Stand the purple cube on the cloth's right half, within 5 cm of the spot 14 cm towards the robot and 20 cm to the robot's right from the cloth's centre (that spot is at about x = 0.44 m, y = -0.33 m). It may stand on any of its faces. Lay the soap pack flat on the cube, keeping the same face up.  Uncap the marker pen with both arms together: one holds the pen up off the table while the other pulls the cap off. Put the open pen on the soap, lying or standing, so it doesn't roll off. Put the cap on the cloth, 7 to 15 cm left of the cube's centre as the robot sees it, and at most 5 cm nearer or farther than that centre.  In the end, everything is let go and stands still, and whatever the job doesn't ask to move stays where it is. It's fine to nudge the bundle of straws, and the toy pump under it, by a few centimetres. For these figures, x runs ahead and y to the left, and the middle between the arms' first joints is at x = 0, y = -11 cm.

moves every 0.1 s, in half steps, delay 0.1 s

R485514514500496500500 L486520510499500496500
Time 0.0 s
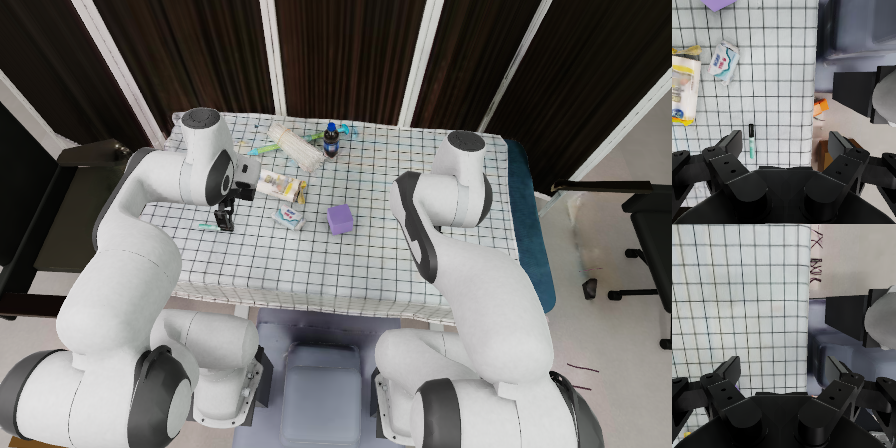C560 R561723369500600496489496401085e551635256 L438720382498600500489499401085e427635266

R470528525500494500500 L474538518499500491500
R457540538500492500500 L462556529498500489492
R459542538502492501500 L464554530500502489492
R461536539502492501500 L467550528500502489490
R459536538502494501500 L465552526500500487500
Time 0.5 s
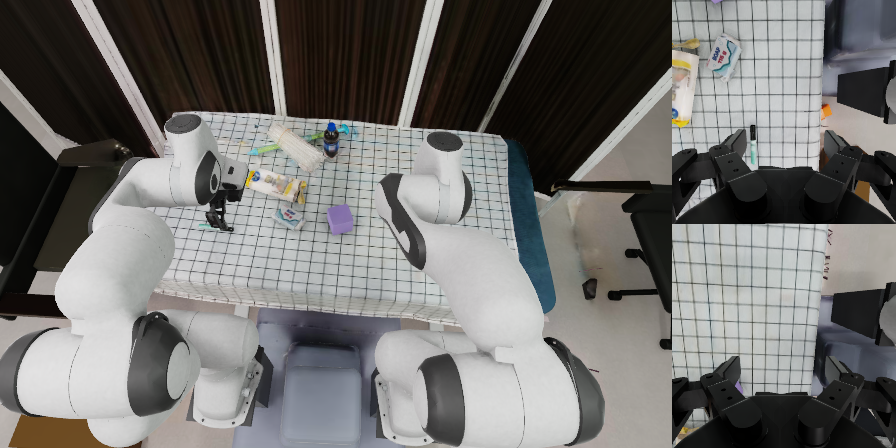C560 R553731376500600496496496400085e553631265 L431731387506600498489499401077e427632274

R456538540500494500500 L462554529500500487492
R458538540502492501500 L464554530500502487500
R459536538502492501500 L465552528498502489493
R459536538502492501500 L466550530498500489500
R457538538500492500500 L465550532500500489492
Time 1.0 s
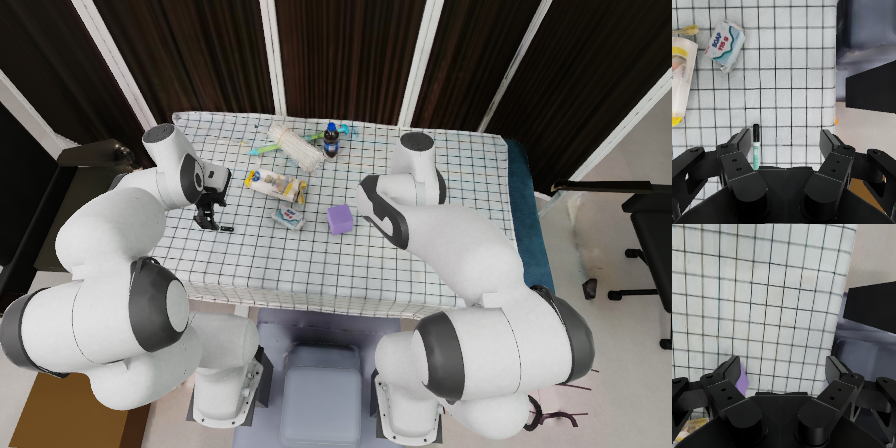C560 R543741386500600497504497400085e553628280 L421745393516599497488499401067e425628290

R456538540500492500500 L466550530500502487495
R459538538500492500500 L465550528500502487492
R461536539503492499500 L466552530498500487500
R461538539503492499500 L467552533498500489493
R459538538502492501500 L465552532500502489500
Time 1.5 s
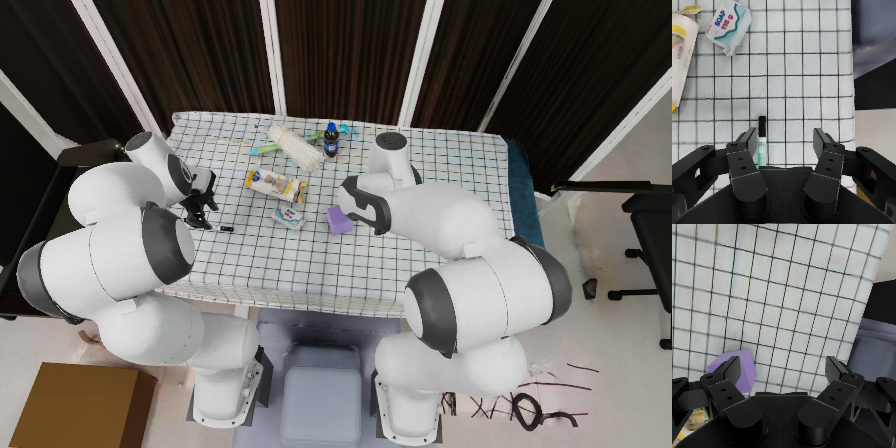C560 R532751395500600498512498401085e551628296 L412758400527596496488499401055e424629310

R459538538500494500500 L463550531500502489493
R460538541500494500500 L464552530500500487500
R458538540501492498500 L464552530498500487493
R458538540502492501500 L463552531498500487500
R459538538502492501500 L464550530498502487493
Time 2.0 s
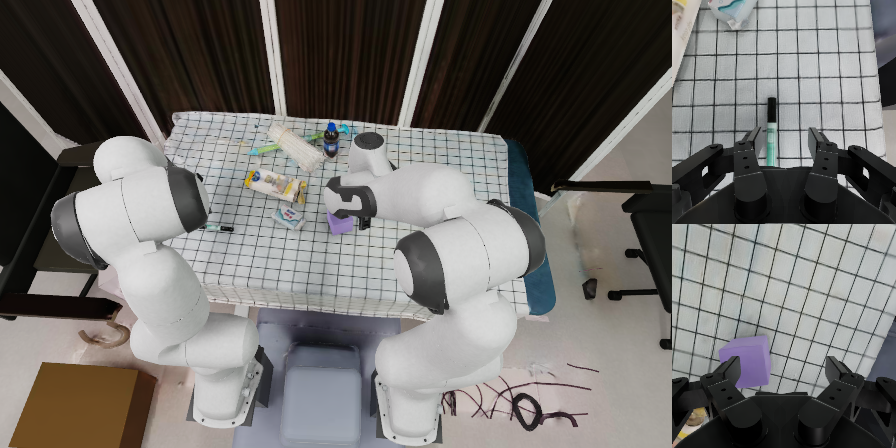C560 R521761404500600499519499402085e549631312 L402772407536593495487499401045e423634332

R462536535502492501500 L466546530500502489500
R477522524 L481530519500500494500
R478518520501496498500 L486522516500500494500
R480516520 L489518513500500494500
R475524523500496500500 L480524514500500494500
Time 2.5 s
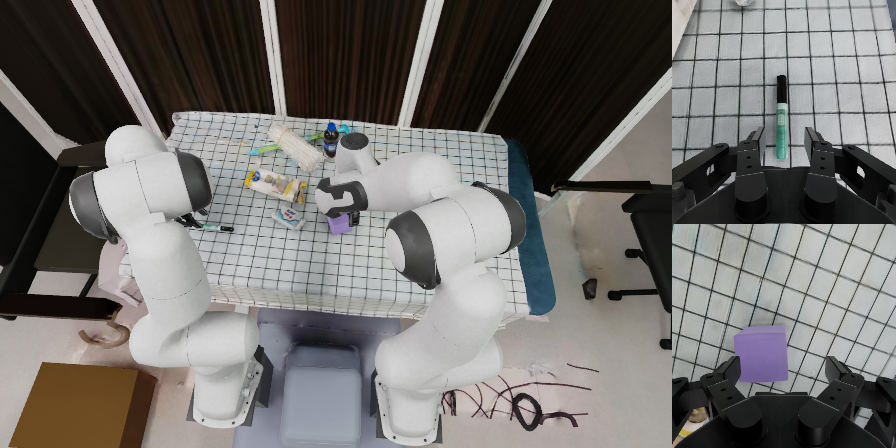C560 R513768411500600500524500403085e547635323 L396781412543590494486500401039e421642346

R483520519 L487520512
R488512515 L499506508
R490508511500498500500 L501498503
R488510510 L502500501
R490510509500496500500
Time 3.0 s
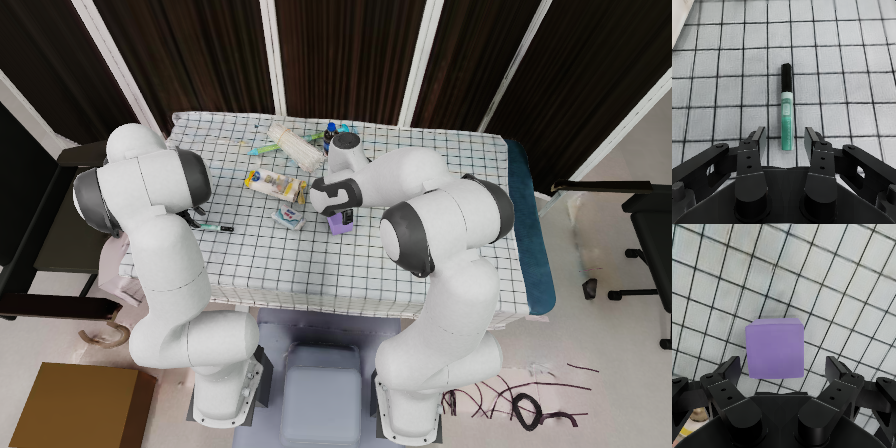C560 R509772415500600500527500404085e546638329 L394784414544589494486500401039e419645350

R490508509
R488510509
R490510509
R495506509
R499502504
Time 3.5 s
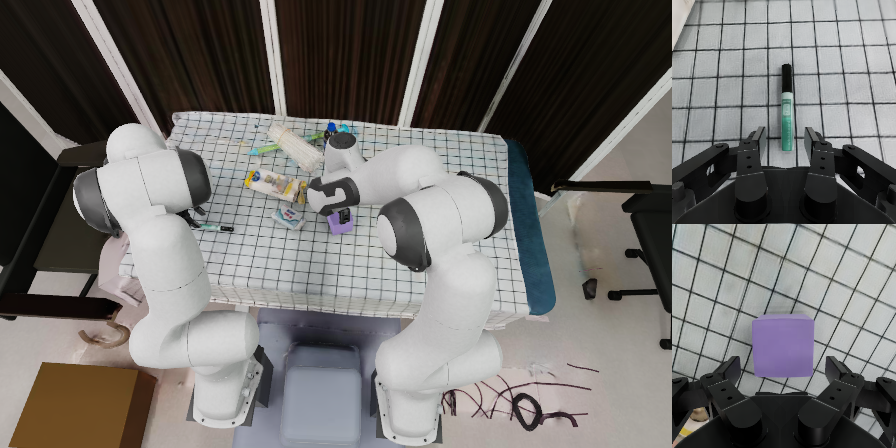C560 R507774416500600500528500404085e545640332 L394784414545589494486500401039e419645350

hold
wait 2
R504518501501498498500 L503514497
R506532500 L506524496
R504534499 L503526497
R504526501 L504520501
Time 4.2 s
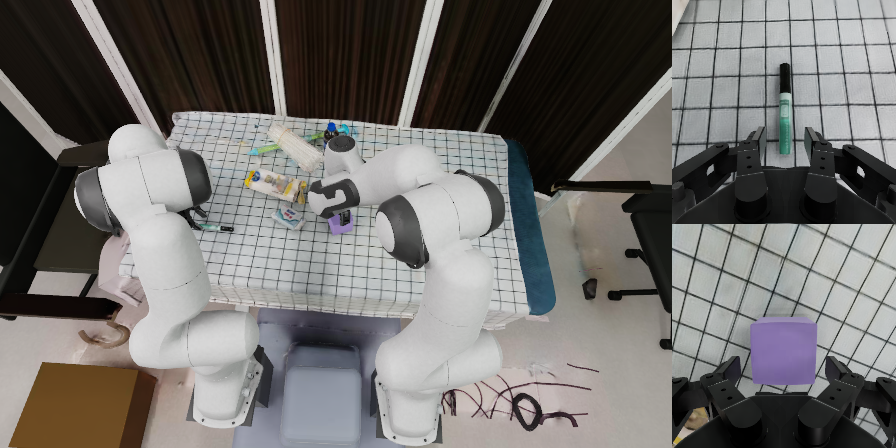C560 R508778416501600500529499404085e545641334 L395787413545589494487500401039e419646351

R503516503 L504512501
R504516501 L504512501500498500500
R504518501 L502514501
R501512503 L500508500
R501510503 L499508502
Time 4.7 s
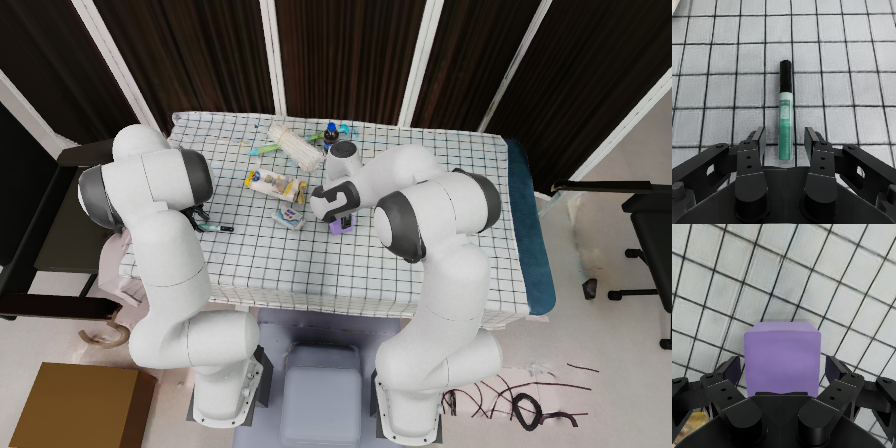C560 R509783417501600500529500404085e544643337 L396790413545589494487500401039e419648353

R499512502 L499510502
R501514503 L499514502
R499510502502498501460 L497510501500500500461
R499504502502498501460 L497504503500500500461
R499500502500500500460 L497500503500502500464
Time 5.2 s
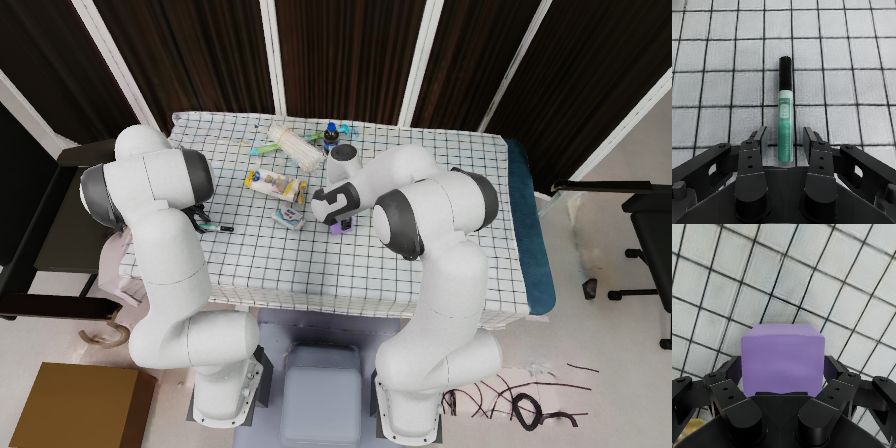C560 R509785417500600500530500404077e544644338 L396792413545589494488499401032e419649354

R500500500500500500460 L499502502500502500472
R500500500500500500460 L500502500500500500481
R500500500500500500460 L497502501499500502485
R500500500500500500460 L497502501499500502485
R500500500500500500460 L497502501499500502485
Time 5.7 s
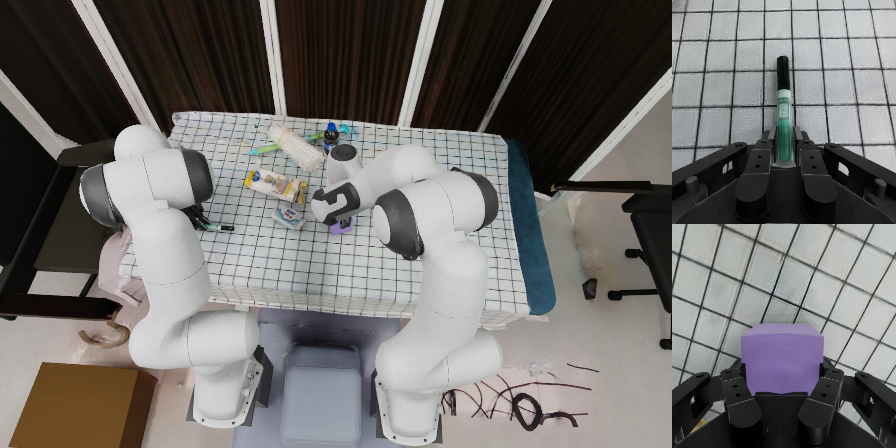C560 R509785417500600500530500404060e544644338 L396792413545589494487500401015e419648354

hold
hold
R504474499 L497476501
R510448497 L499450502
R527442489500506500490 L514426497501498498490
R543460481499510502490 L526426488501496498490
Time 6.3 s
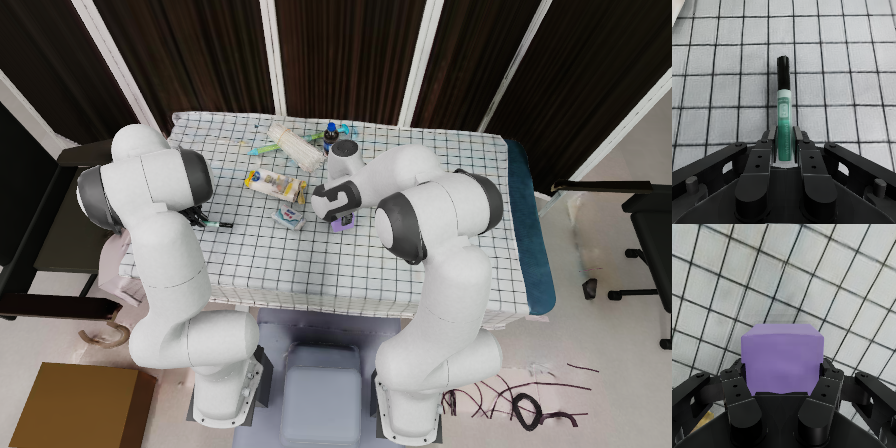C560 R510779417501600501529501404060e545642335 L396786414545589494488500401015e420646351

R535490485499508502490 L522454487
R541498487499508502490 L529466489500496500490
R546498485500512500490 L538468488498492499490
R565498479500514500490 L548466485500492500490
R565500479500512500490 L545468486500494500490
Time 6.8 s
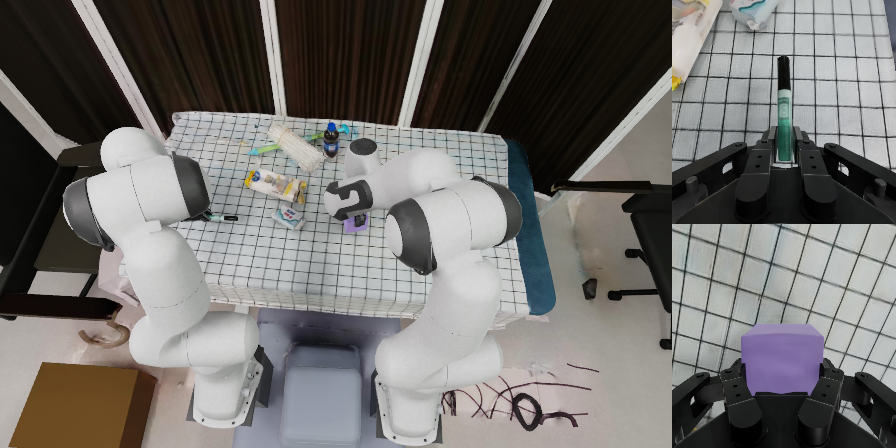C560 R522775413501600500519500402060e549637328 L404774412545589497493500400015e422638340

R561502479500512500490 L523486489
R561500479502514501490 L506496496
R561500479502514501490 L497500497
R561500477499512502490 L499500497
R561502479499512502490
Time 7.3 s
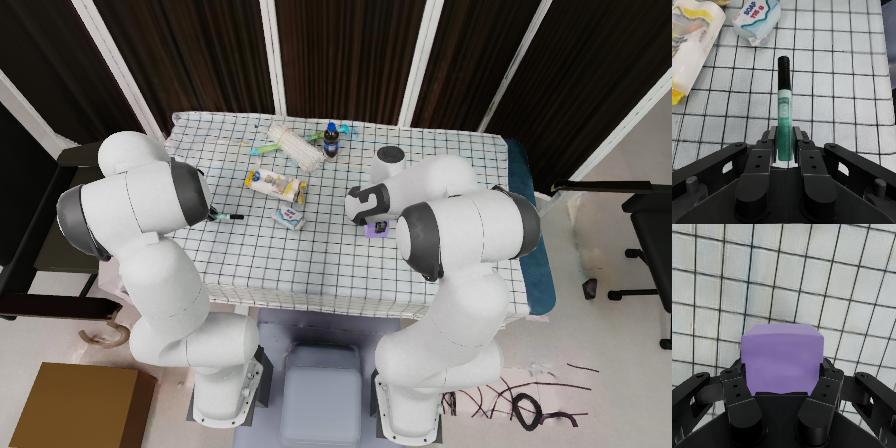C560 R539776407501600500506500400060e552635323 L408772410545589498495500400015e423635335

R560500481502512501490
R534500489502506501490
R525508490500506500490
R526516492500508500490
R535520491500506500490
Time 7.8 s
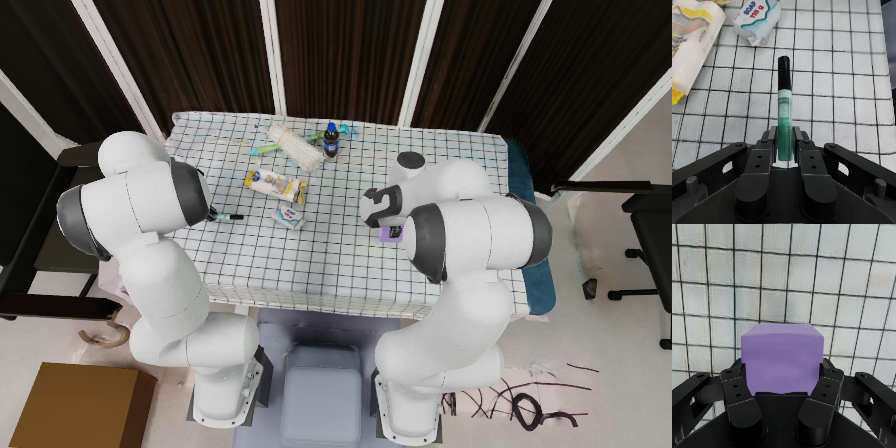C560 R550777404500600500497500400060e555634321 L408772410545589497495500400015e423635335

R521512495
R503512499
R497516501
R499520502
R501518503
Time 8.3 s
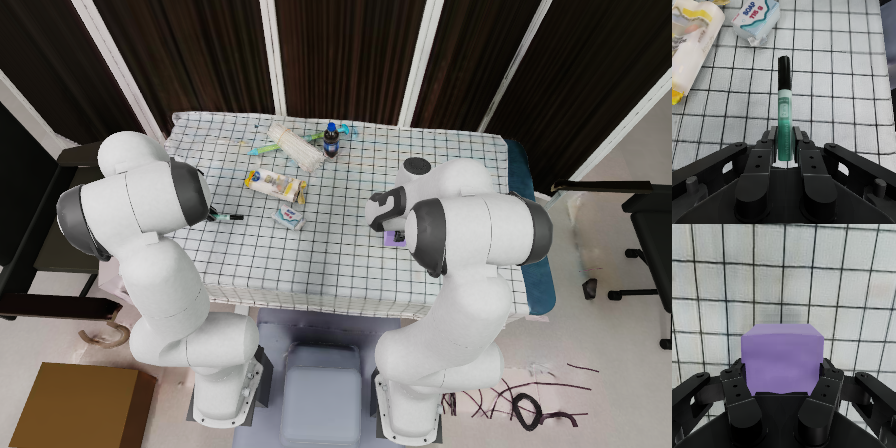C560 R554781402500600500495500400060e556635323 L408772410545589497495500400015e423635335

R501510503
R501510503
R501514503
R501514503
R499508502500502500525
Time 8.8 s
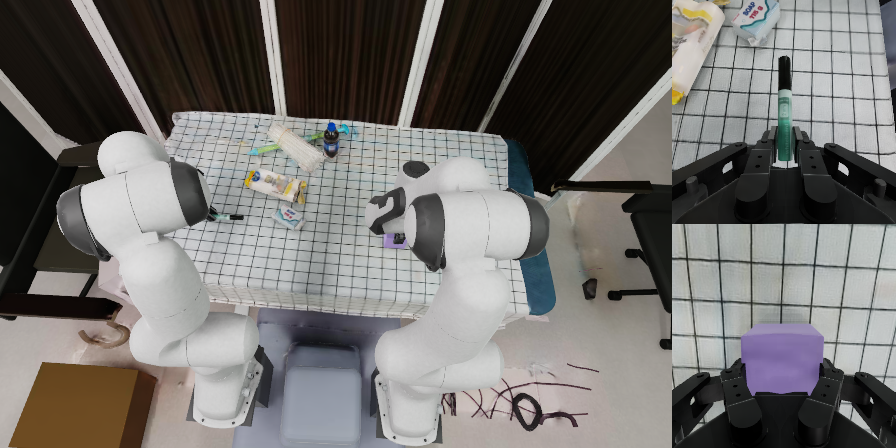C560 R554784402500600500495500400060e556636326 L408772410545589497495500400015e423635335

R499502502500502500525
R499500502500500500525
R500500500500500500518
R500500500500500500509
hold
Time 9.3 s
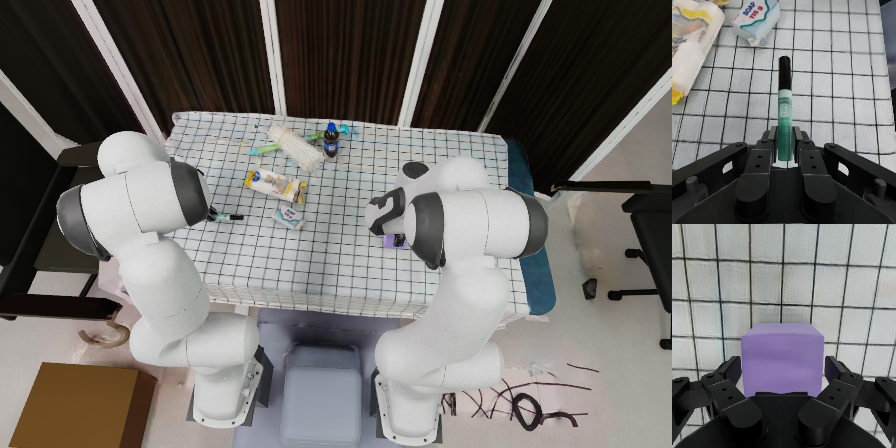C560 R554785403500600500494500400084e556636327 L408772410545589497495500400015e423635335

hold
hold
R497470501
R497440501
R473432503500504500500
R451450506498508499500
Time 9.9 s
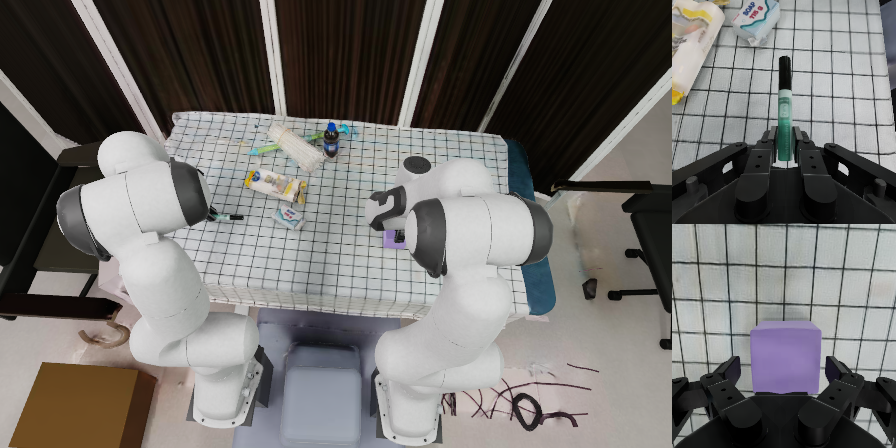C560 R553777403500600501494501400085e556634323 L408772410545589497495500400015e423635335

R433488510498510499500
R433502516500510500500
R437508516500512500500
R435510515500512500500
R433508516500510500500
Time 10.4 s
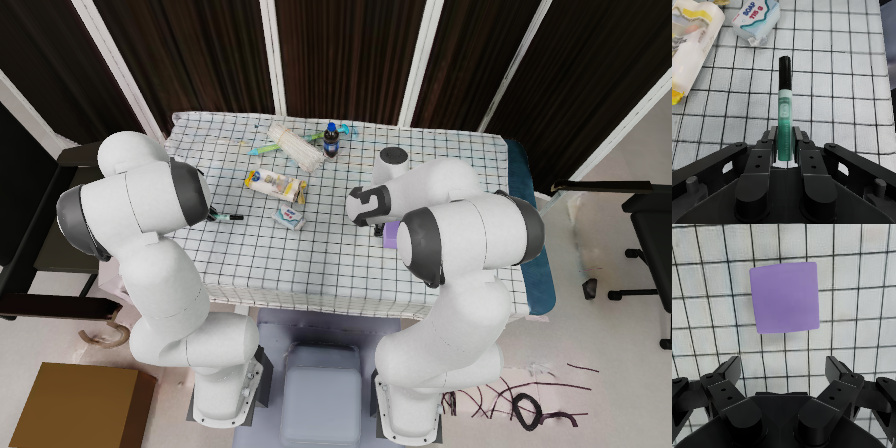C560 R537774406500600501484501401085e552634321 L408772410545589497495500400015e423635335

R434506517500510500500
R434506517498512499495
R434506517498512499495
R433508516500510500500
R435508515500510500500
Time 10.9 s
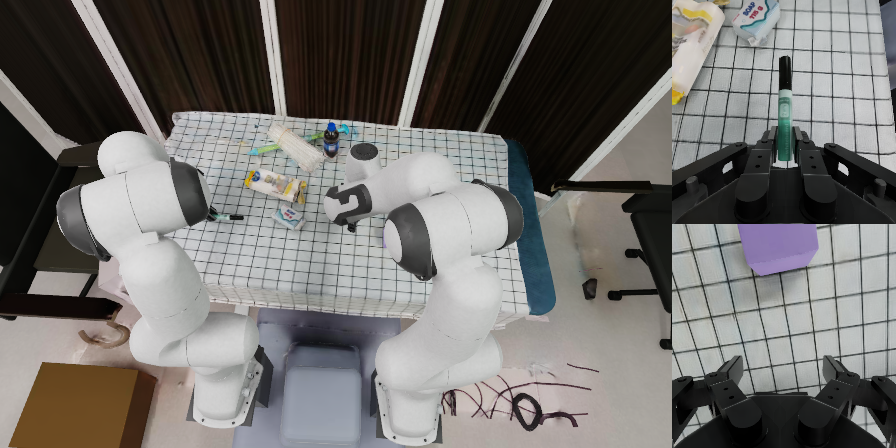C560 R519776410500600500474500403080e547637327 L408772410545589497495500400015e423635335

R435508515500512500500
R433506516498512499500
R433508516498512499500
R433508516500512500500
R434508517501510498500
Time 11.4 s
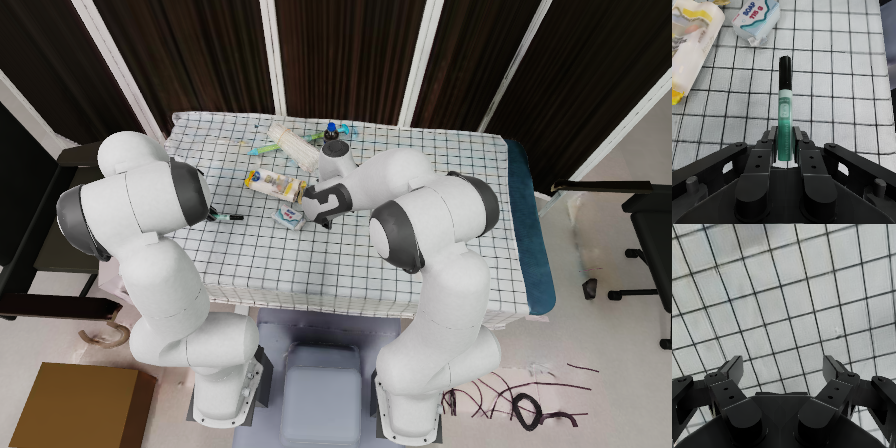C560 R501777414500600500464500407080e541641332 L408772410545589497495500400015e423635335

R434506517501510498500
R434506517498512499500
R434506517500512500500
R434508517500512500495
R434508517500510500495
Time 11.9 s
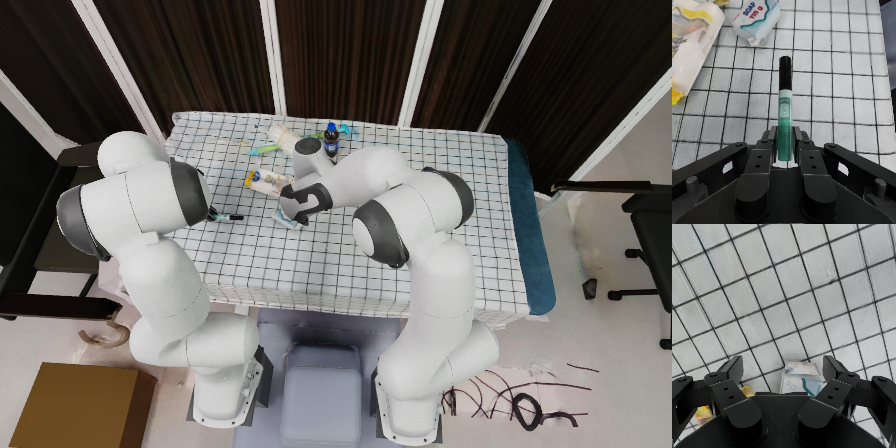C560 R484779417500600501454501411079e534646337 L408772410545589497495500400015e423635335

R462504510498506499500
R471504511499506497500
R471502511501506498500
R458504510500506500500
R472506507
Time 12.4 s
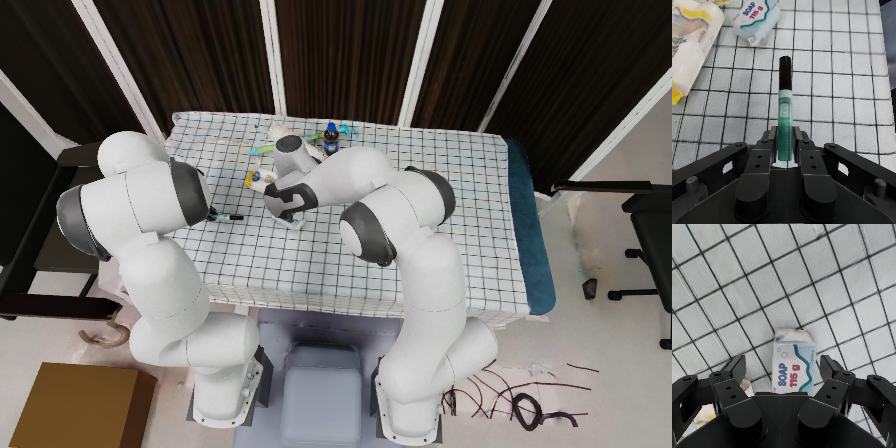C560 R472780420500600501448501414075e529651340 L408772410545589497495500400015e423635335

R485502507498504499500
R483500505
R480500503500502500500
R483504505500504500500
R487504506
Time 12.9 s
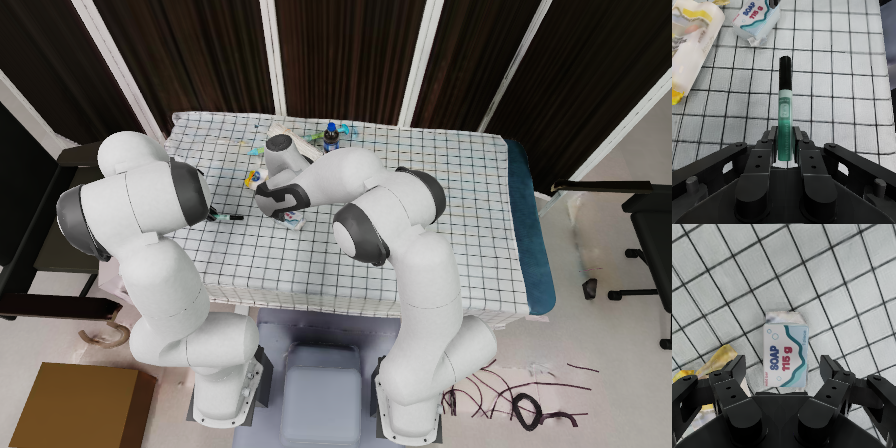C560 R467781421501600500446501416075e526653342 L408772410545589497495500400015e423635335

R485502505
R484500503500502500500
R493500502
hold
hold
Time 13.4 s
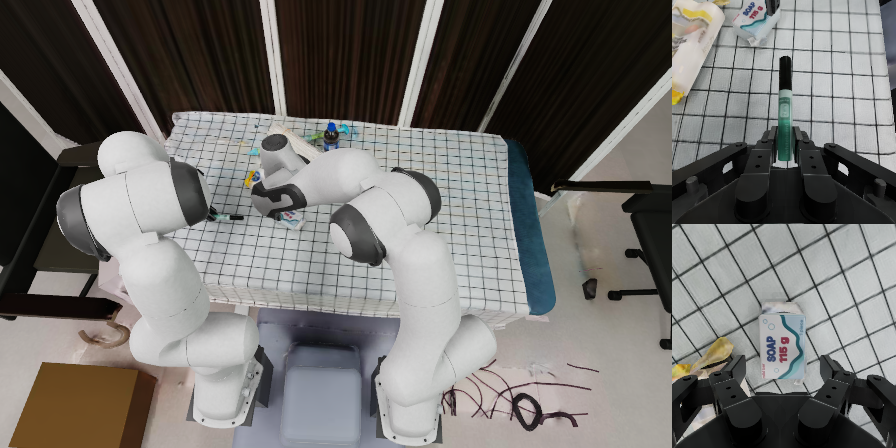C560 R464781422501600501445501417075e525655343 L408772410545589497495500400015e423635335

hold
hold
R501518498
R503530499
R503532499
R504522499
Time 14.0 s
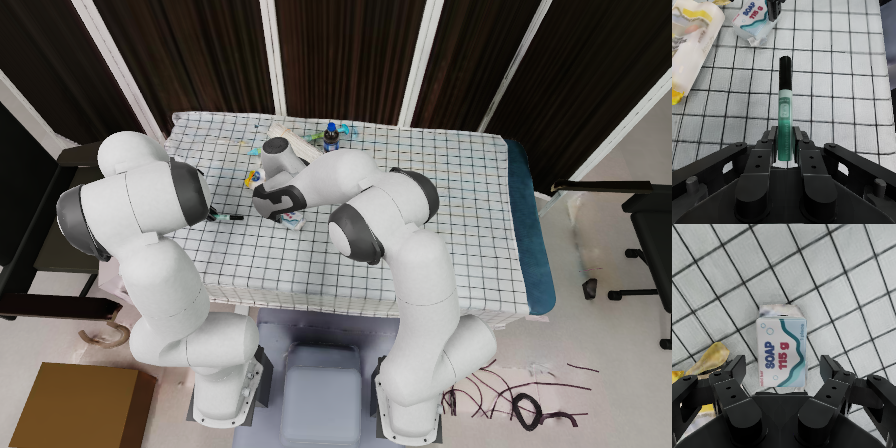C560 R465785421501600500444500417075e524656344 L408772410545589497495500400015e423635335

R504514499
R505516498
R504518499
R503510499
R502508501
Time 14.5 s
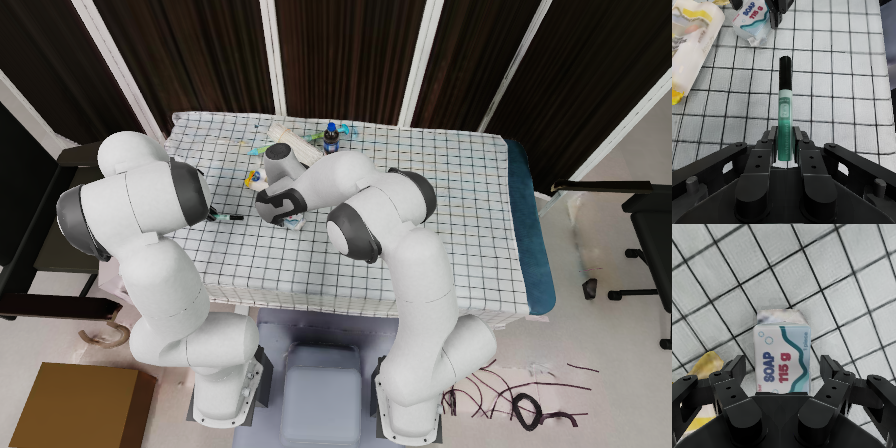C560 R466790421501600500444500417075e524658345 L408772410545589497495500400015e423635335

R500512500
R500514500
R499510502500500500460
R501502503500500500460
R501498503500500500460
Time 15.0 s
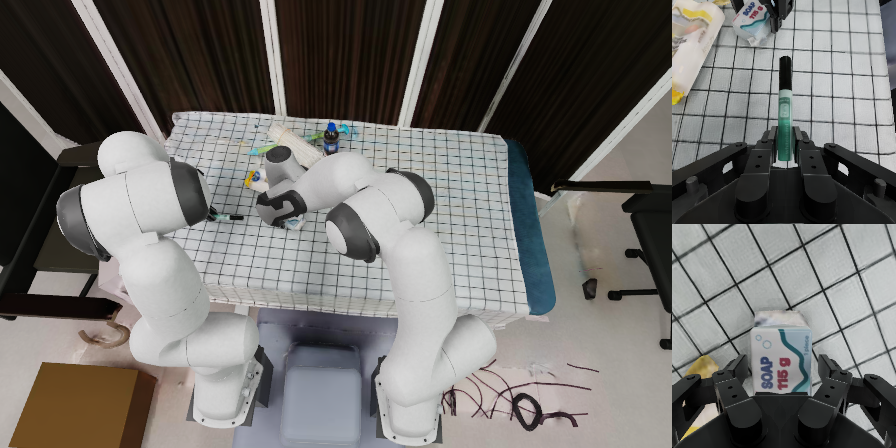C560 R466792421500600500445500417066e523659346 L408772410545589497495500400015e423635335

R500500500500500500460
R500500500500500500460
R500500500500500500460
R500500500500500500460
R500470500500500500460
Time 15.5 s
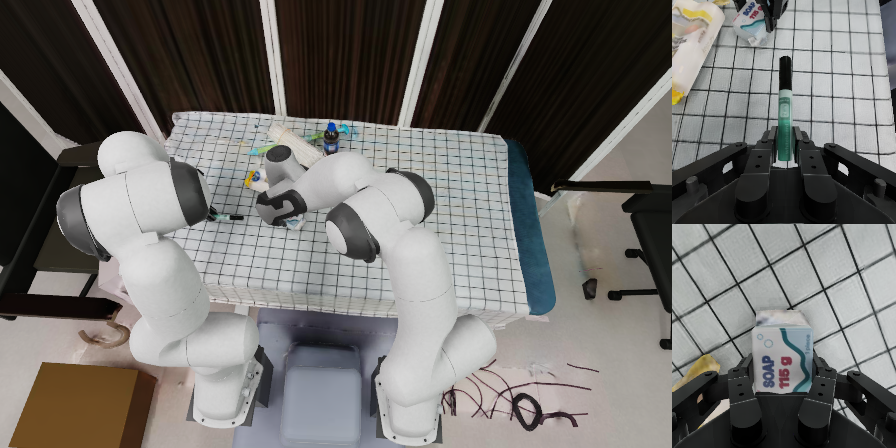C560 R466792421501600500445500417051e523659346 L408772410545589497495500400015e423635335

R500440500
R501446498
R518454492498496499490 L523500500
R531462492499494502490 L546500497
R527460495 L543500498
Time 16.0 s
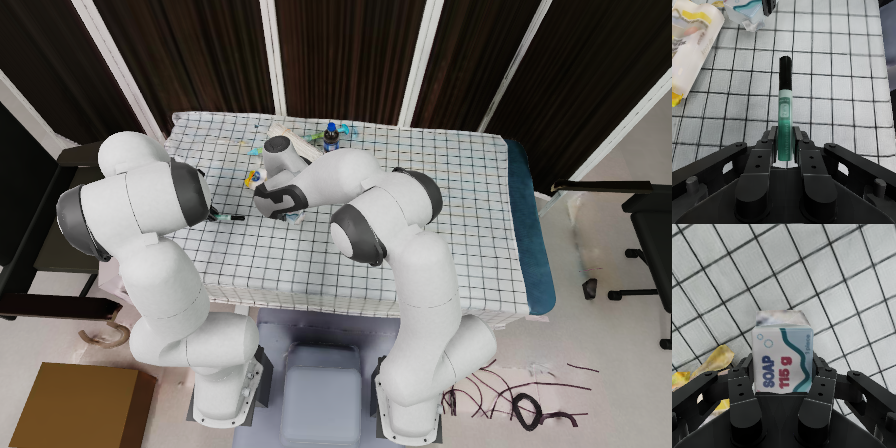C560 R467781421501600500446501416051e526653342 L411771410546589497495499400015e424635334

R536464489499494502490 L544502501
R549486481498490499490 L551502499
R569492484500490500490 L571500498
R572486488502488501490 L573500498
R566490483499488502490 L565500498
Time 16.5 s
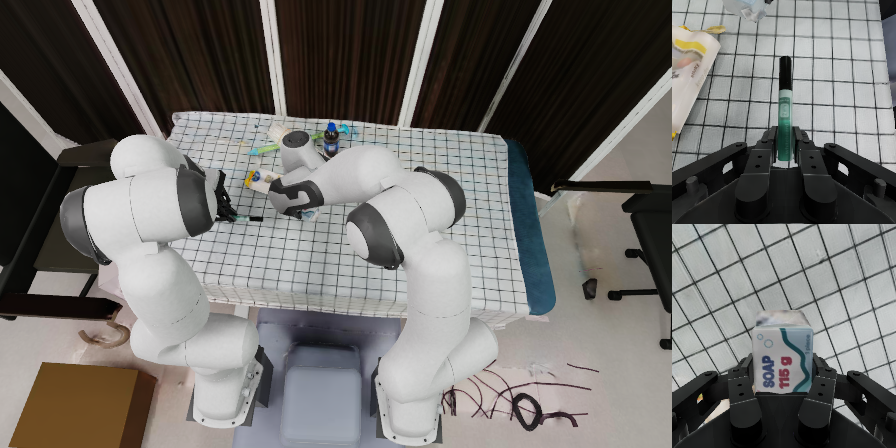C560 R481775418501600500452500412051e533646337 L426771409545589497494499400015e427633331

R562494482499488502490 L565502498
R565494485501488503490 L568502499
R565490485502490501490 L568500499
R564492482502490501490 L566500498
R563492484500488500490 L566500498
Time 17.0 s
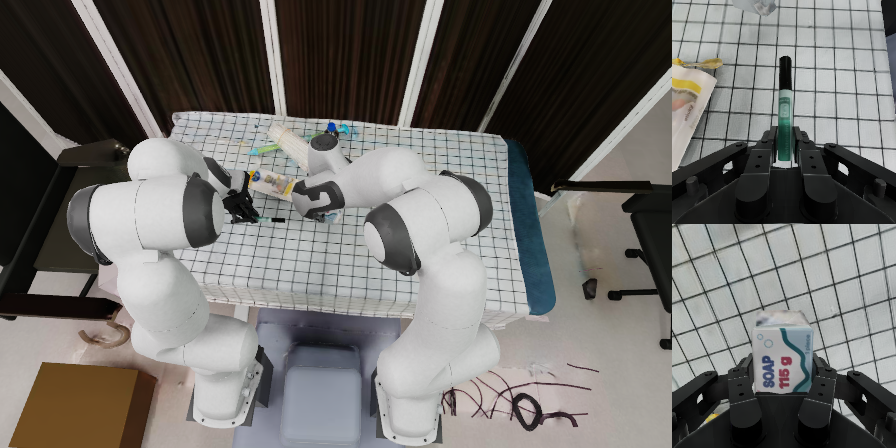C560 R498773415501600500462500408051e540640331 L443771408545589497494499400015e431632328

R567492486499488502490 L566502498
R567492486499488502490 L566502498
R567492486501488503490 L567500496
R566492483502490501490 L567500496
R566492483502490501490 L566500498
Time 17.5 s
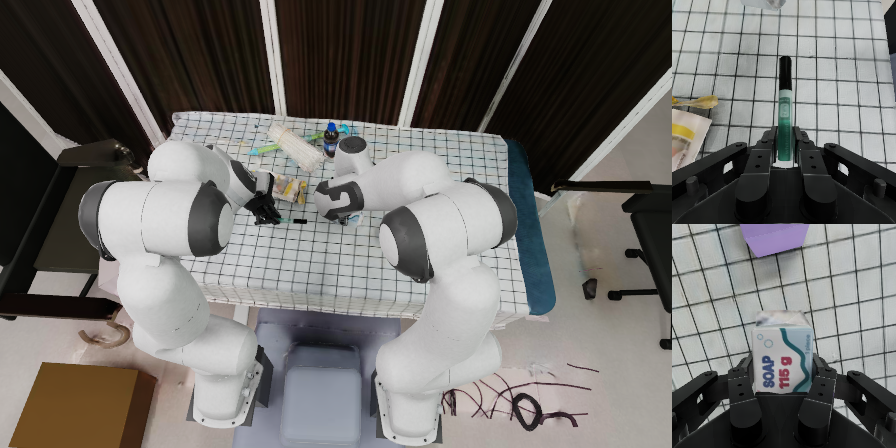C560 R515772411501600500472500404051e546636325 L460771407545589497494499400015e435632327

R565492485500488500490 L566502498
R565492485500488500490 L566502498
R564492487500488500490 L568504501
R565492485501488503490 L568504501
R565492485501490503490 L568504501
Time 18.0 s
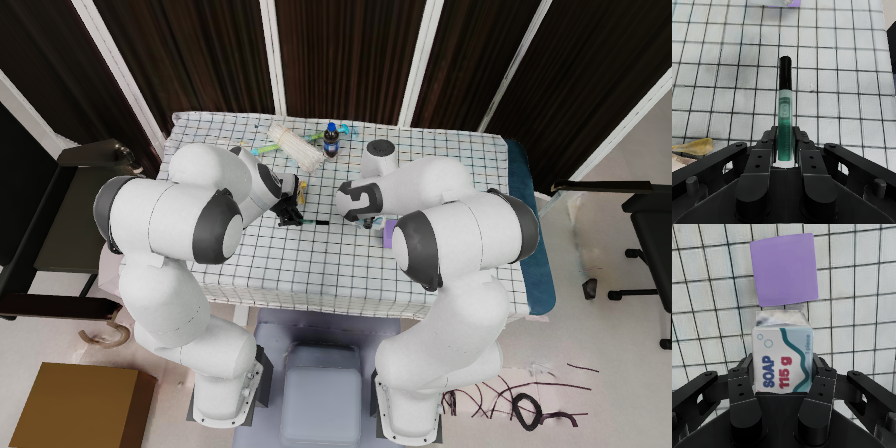C560 R533770407501600500482500402051e550633319 L478771406545589497494500400015e439632327

R567494484502490501490 L561502501
R563492484500488500490 L557502501
R537494492500492500490 L531502503
R532500492500494500490 L510504501
R531504492500494500490 L497502503
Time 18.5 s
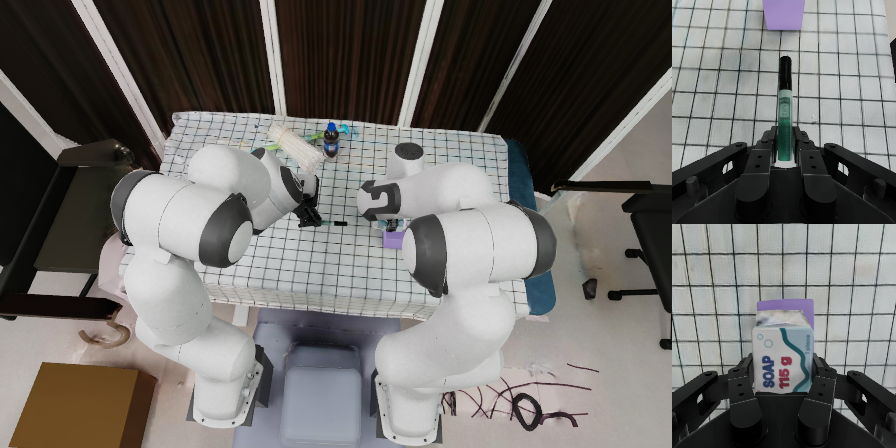C560 R547769404501600500491500400051e554631315 L490771406545589497495500400015e443633328

R541506491502494501490
R527502495
R508510496
R499516497
R502520501
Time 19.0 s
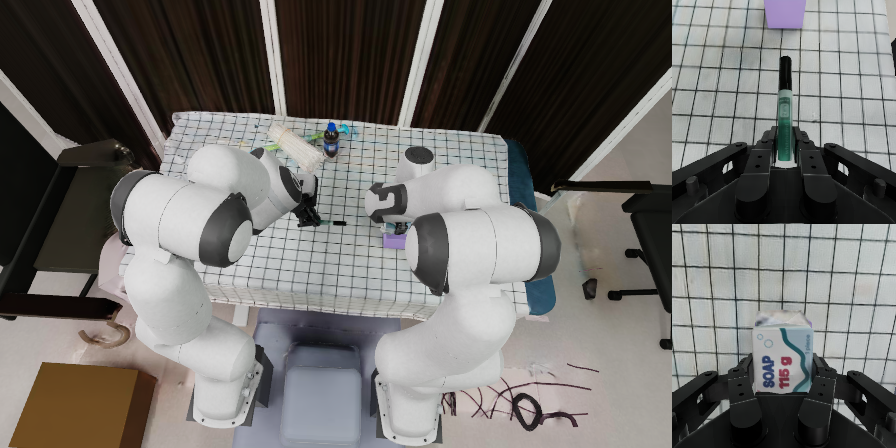C560 R553771403500600500494500400051e555631315 L490771406545589497495500400015e442633328

R502518501
R502510501
R502510501
R502512501
R502514501
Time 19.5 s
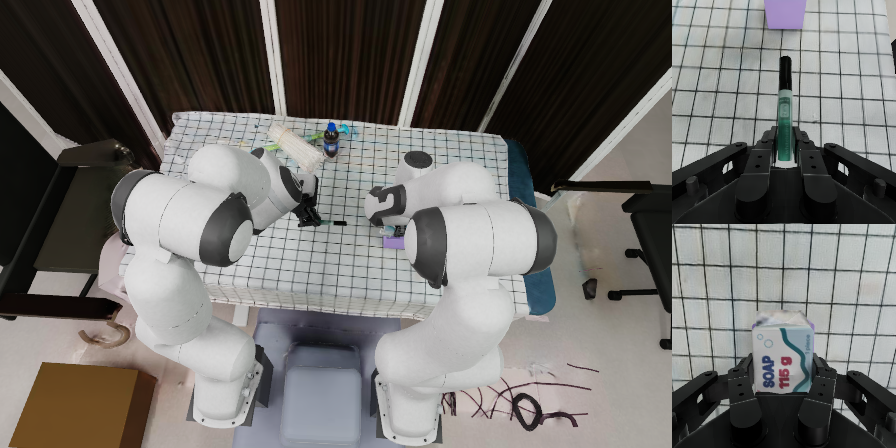C560 R553774403500600500494500400051e555632318 L490771406545589497495500400015e443633329

R502508501
hold
hold
hold
R502500501500498500527
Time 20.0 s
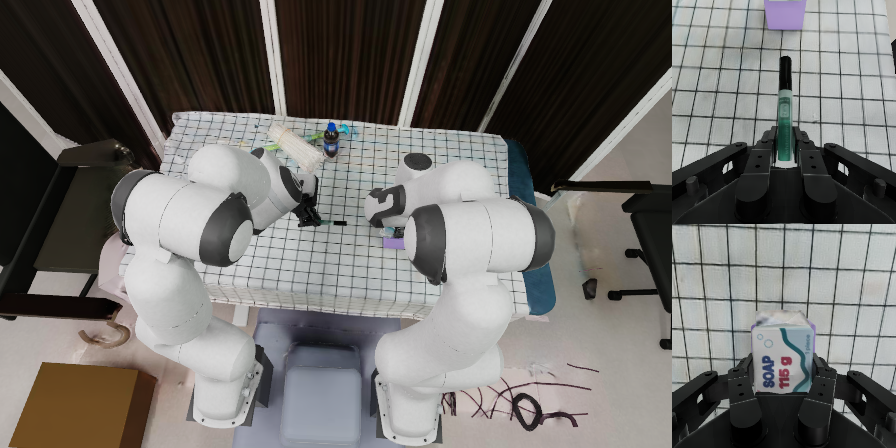C560 R553776403500600500494500400051e555633319 L490771406545589497495500400015e443633329

R501498498500498500527
R500498500500500500527
R500496500500500500521
R496468499498500499512
R492440499
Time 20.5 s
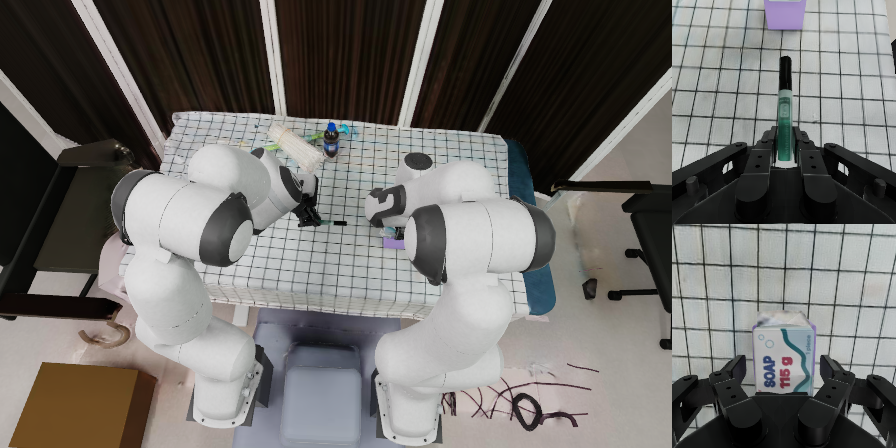C560 R554775403500600501495501400076e555633318 L490771406545589497495500400015e443633329

R467434499499500502500
R445456499
R429490498498502506500
R429500502
R430502505500500506500
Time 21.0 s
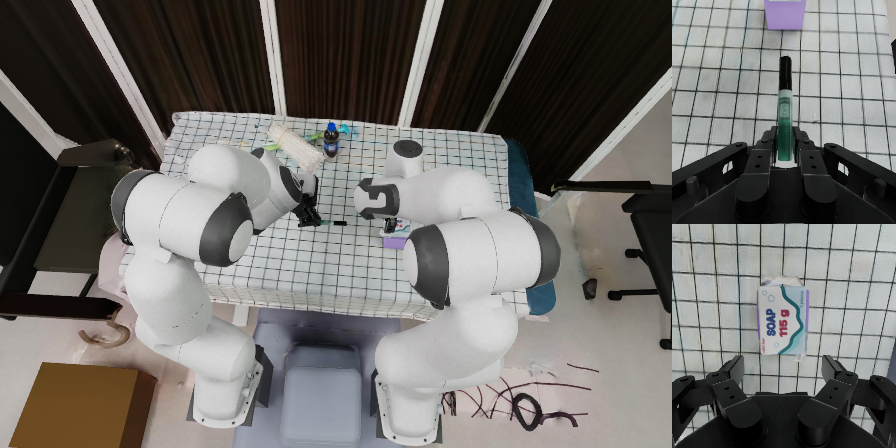C560 R542764403498600501495500400078e553630311 L490771406545589497495500400015e443633329

R428502504
R428504504501502504485
R433504504499502504485
R458504504499502504488
R467504503499502504483
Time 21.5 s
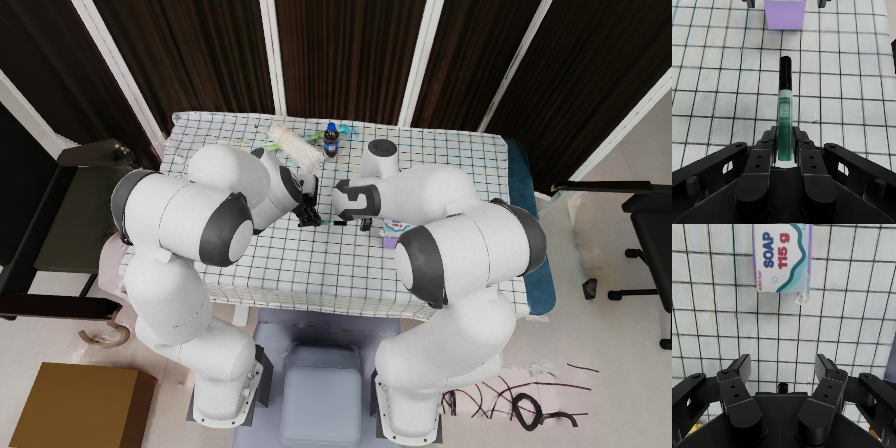C560 R525765404495600501495500400064e550631313 L490771406545589497495500400015e443633329

R465504502499500502485
R455504501499500502489
R466504501
R480502501501500503488
R482502502501500503488
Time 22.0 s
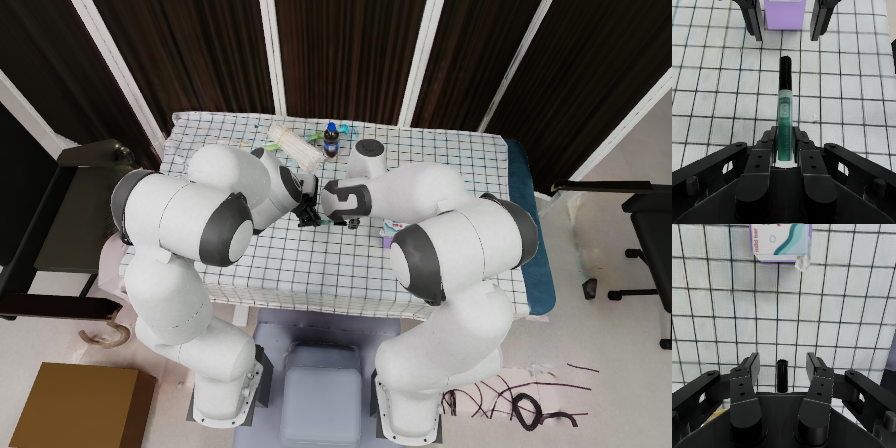C560 R517765404493600501494500400048e548632315 L490771406545589497495500400015e443633329

R478504501499500502488
R480504501
R484502503
R485500501
R484502498
